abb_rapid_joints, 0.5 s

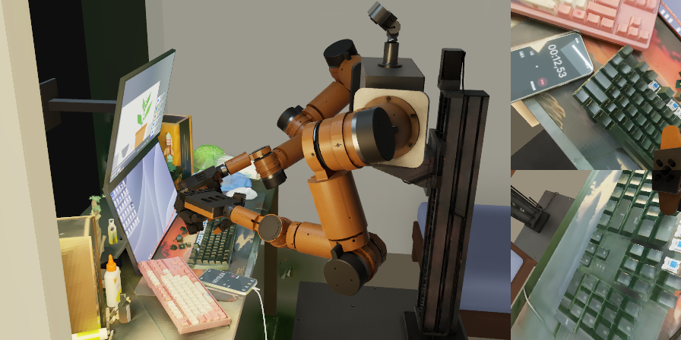R joints 153 -109 -126 -24 145 -32 -102, 506 33 41, -35 24 -91, -88 23 41, 56, tips -94 -73 149, -109 -131 152, -84 -146 145, -38 -90 41, -19 -109 34. L joints -73 -100 -83 104 -143 -9 -23, 461 181 81, 11 -16 -98, 99 5 10, 40, tips -96 76 147, -97 117 150, -73 133 147, -37 91 43, -18 109 35. Camera 83 1768 873, 13 -93 -34, -99 -14 0
T_ROB_R: MoveAbsJ [153.0,-108.8,-125.7,-24.4,145.1,-32.4,-101.7], vmax, fine, tool0;
T_ROB_R: g_MoveTo 56.1;
T_ROB_R: Set_thumb [-94.4,-73.4,149.4];
T_ROB_R: Set_index [-108.6,-130.7,152.0];
T_ROB_R: Set_middle [-83.7,-145.9,144.5];
T_ROB_R: Set_ring [-37.6,-90.3,41.3];
T_ROB_R: Set_little [-19.1,-108.8,33.9];
T_ROB_L: MoveAbsJ [-73.1,-99.5,-83.4,104.1,-142.7,-9.3,-23.0], vmax, fine, tool0;
T_ROB_L: g_MoveTo 40.4;
T_ROB_L: Set_thumb [-96.4,76.3,146.8];
T_ROB_L: Set_index [-97.3,117.3,149.9];
T_ROB_L: Set_middle [-72.6,133.3,146.8];
T_ROB_L: Set_ring [-37.0,90.8,42.7];
T_ROB_L: Set_little [-18.4,109.1,35.0];

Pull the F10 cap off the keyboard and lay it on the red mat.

T_ROB_R: MoveAbsJ [155.1,-108.6,-126.4,-20.4,145.5,-30.0,-100.1], vmax, fine, tool0;
T_ROB_R: g_MoveTo 55.7;
T_ROB_R: Set_thumb [-94.1,-73.2,149.5];
T_ROB_R: Set_index [-108.7,-129.7,149.0];
T_ROB_R: Set_middle [-84.0,-145.1,141.7];
T_ROB_R: Set_ring [-37.5,-90.1,41.5];
T_ROB_R: Set_little [-19.1,-108.8,33.8];
T_ROB_L: g_MoveTo 39.5;
T_ROB_L: Set_thumb [-96.4,76.4,146.7];
T_ROB_L: Set_index [-97.6,117.6,149.9];
T_ROB_L: Set_middle [-72.8,133.5,146.8];
T_ROB_L: Set_ring [-37.3,91.0,42.2];
T_ROB_L: Set_little [-18.8,109.3,34.3];
